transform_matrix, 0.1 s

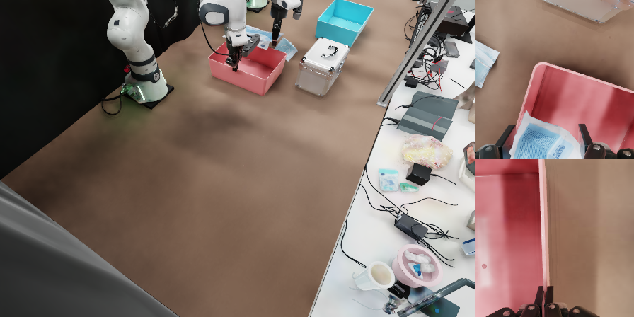R 308 -266 108, -2 5 -100, 1 -100 -5, 4. L 407 -67 181, -2 1 -100, 34 -94 -1, 65. Camera 847 -1152 867, -29 49 -82, 86 52 1
right matrix: 1.000 0.009 -0.016 0.308 0.010 -0.999 0.045 -0.266 -0.016 -0.045 -0.999 0.108; gripper: 0.004
left matrix: 0.939 0.344 -0.017 0.407 0.344 -0.939 0.007 -0.067 -0.013 -0.012 -1.000 0.181; gripper: 0.065

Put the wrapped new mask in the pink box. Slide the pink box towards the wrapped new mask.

right matrix: 1.000 0.004 -0.002 0.311 0.004 -0.998 0.062 -0.260 -0.001 -0.062 -0.998 0.108; gripper: 0.000
left gripper: 0.026
